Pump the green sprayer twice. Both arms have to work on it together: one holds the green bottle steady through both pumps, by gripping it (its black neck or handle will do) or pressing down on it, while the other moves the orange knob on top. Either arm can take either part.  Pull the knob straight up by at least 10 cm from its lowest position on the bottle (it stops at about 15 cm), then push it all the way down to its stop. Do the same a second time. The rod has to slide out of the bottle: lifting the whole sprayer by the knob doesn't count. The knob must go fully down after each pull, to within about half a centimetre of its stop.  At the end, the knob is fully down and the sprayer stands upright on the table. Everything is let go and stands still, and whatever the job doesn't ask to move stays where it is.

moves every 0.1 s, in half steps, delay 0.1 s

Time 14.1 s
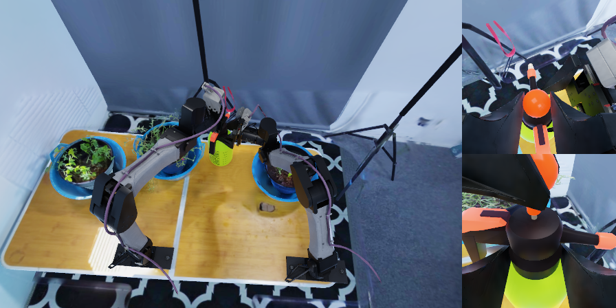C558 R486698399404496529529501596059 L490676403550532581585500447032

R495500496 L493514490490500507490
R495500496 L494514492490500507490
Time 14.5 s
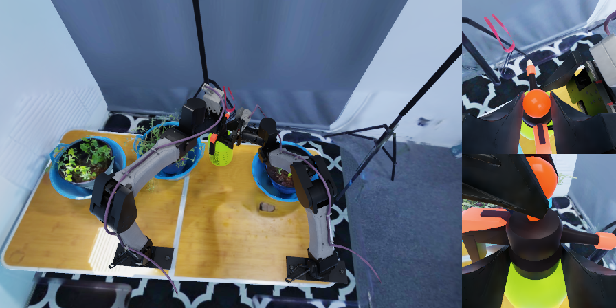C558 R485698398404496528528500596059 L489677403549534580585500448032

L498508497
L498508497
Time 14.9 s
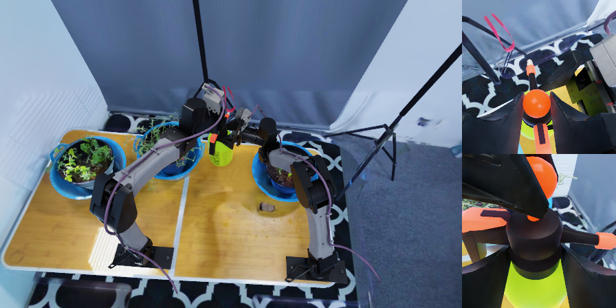C558 R485698398404496528528500596059 L489677403549535580585500448032

L499506498
L499506498
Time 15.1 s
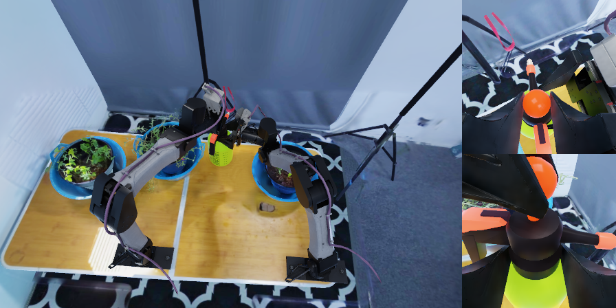C558 R485698398404496527527500596059 L489677403549535580585499448032

L499506498
L499506498
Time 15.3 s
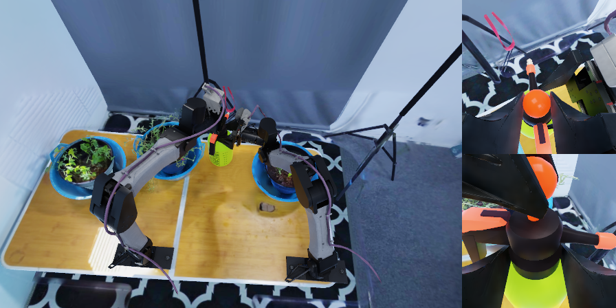C558 R485698398404496527527500596059 L489677402549536580585499448032

L499506498
L499506498
L499506498
L499506498
L499504498
L500506500
L499504498
L497478499
L498450501
R502500503 L501402502
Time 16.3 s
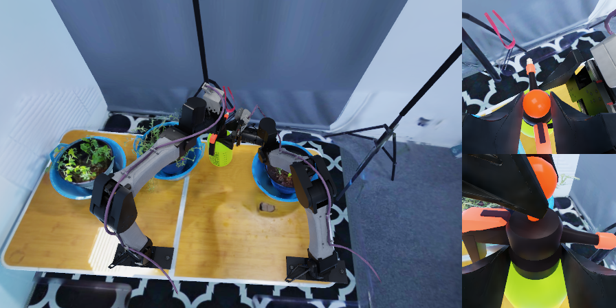C558 R485698397404496526526500597059 L488677402548538579586500449032

R508500509 L506358505508502497490
R508500509 L507328507513502494490
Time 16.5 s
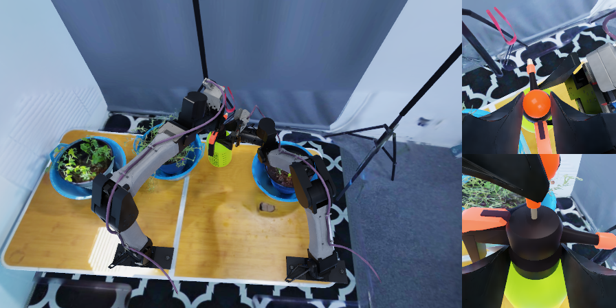C558 R484698397403496525525500597059 L488672402546542578586500449032

R508500509 L508320509514502493490
R508500509 L508346509514502493490
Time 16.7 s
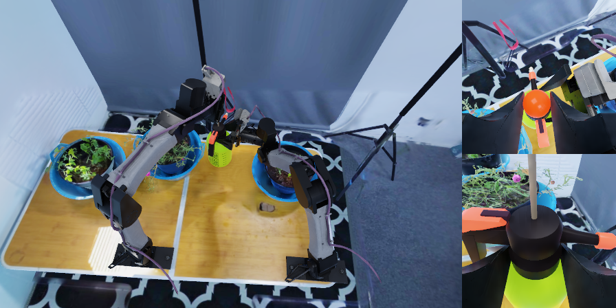C558 R484698397403496525525500597059 L488660402546543578586500449032

R508500509 L507370510514502493490
R508500509 L507440510513502494490
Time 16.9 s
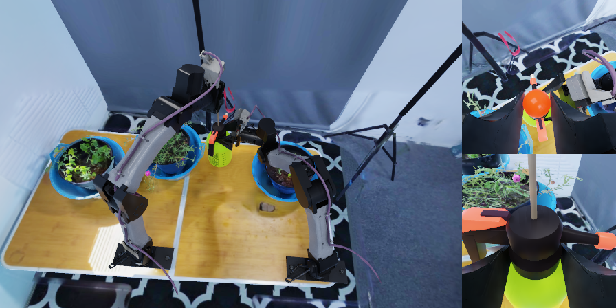C558 R484698397403496525525500597059 L488649402546542578586500449032

R507500507 L507494510513502494490
R506500505 L506544505507502495490
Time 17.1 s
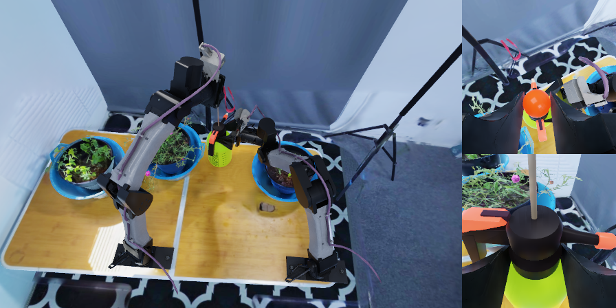C558 R484698397404496527527501596059 L489645403548539579585501448032

L499574496
L498588494
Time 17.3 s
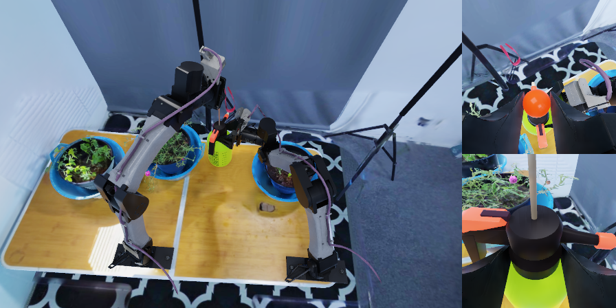C558 R485698398404496527527502596059 L490648403549536580585501448032

L497568495
L497570495
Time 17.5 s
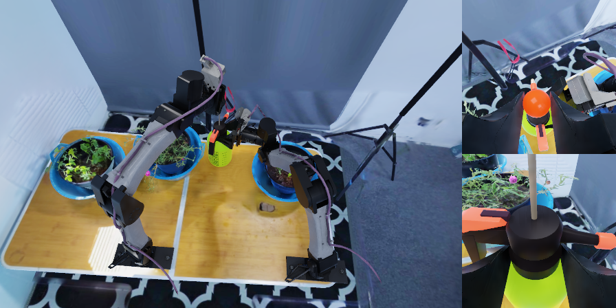C558 R485698398404496527527502596059 L489654403549536580585501448032

L498578497
L497590495
